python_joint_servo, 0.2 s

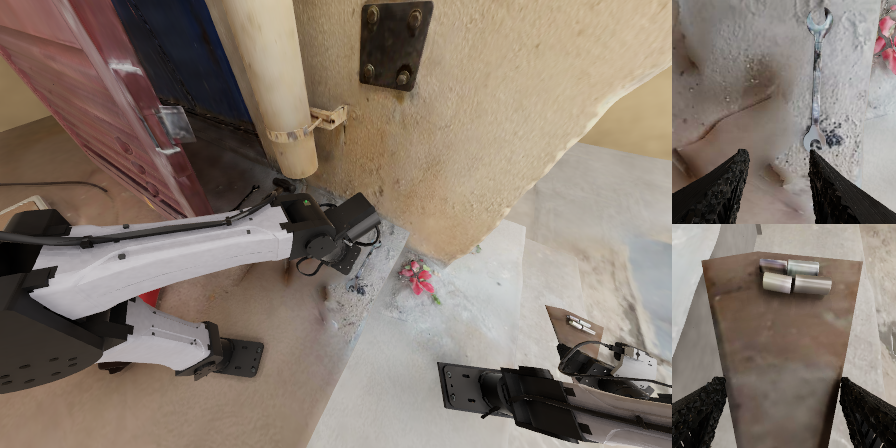R joints -93 120 38 8 -42 -66, 93 -619 217, 65 -24 -72, -37 -93 -2, 83. L joints -54 96 75 -53 -11 -27, 237 36 420, 31 -12 -94, -44 -90 -3, 46. Camera 24 6 865, 58 10 -81, 10 -99 -5
right.servo_j([-1.628, 2.103, 0.660, 0.146, -0.737, -1.147])
right.gripper.move(0.083)
left.servo_j([-0.949, 1.674, 1.309, -0.919, -0.187, -0.472])
left.gripper.move(0.046)

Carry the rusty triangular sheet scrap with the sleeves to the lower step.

right.servo_j([-1.643, 2.288, 0.740, 0.328, -0.690, -1.075])
right.gripper.move(0.043)
left.servo_j([-0.949, 1.656, 1.327, -0.912, -0.171, -0.465])
